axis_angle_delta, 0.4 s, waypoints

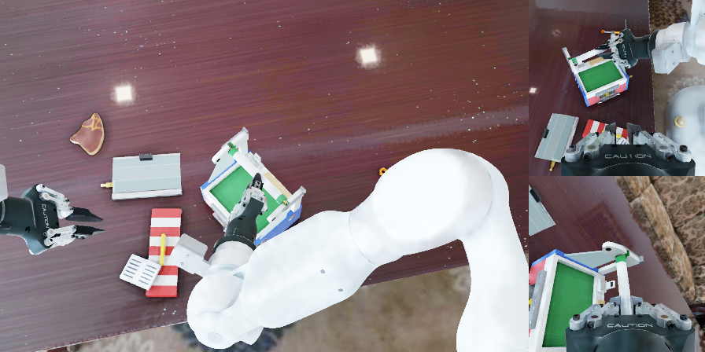R 549 -16 169, 80 -31 -51, 30 -53 80, 15. L 473 233 301, 4 -57 -82, -100 -8 0, 16. Camera 183 38 1148, 35 -7 -93, -19 -98 0

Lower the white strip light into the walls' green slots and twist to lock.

right position: 0.2 0.0 0.3; rotation: -0.18 -0.97 -0.17 0.6; gripper: 0.0
left position: 3.7 -2.5 -2.0; rotation: 0.99 0.11 0.12 7.6; gripper: 1.6
